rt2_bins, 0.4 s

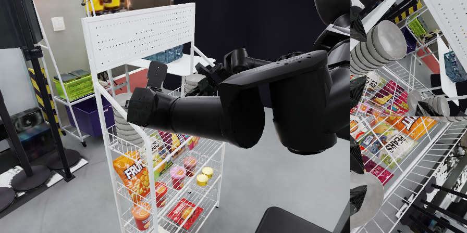R 626 -78 82, 61 40 -69, 68 -70 20, 33. L 528 343 257, 67 -59 -45, -74 -60 -31, 60. Camera 7 872 643, 51 -70 -50, -81 -59 0

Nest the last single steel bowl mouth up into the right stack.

0 129 128 121 128 128 128 159 128 128 128 128 128 128 84
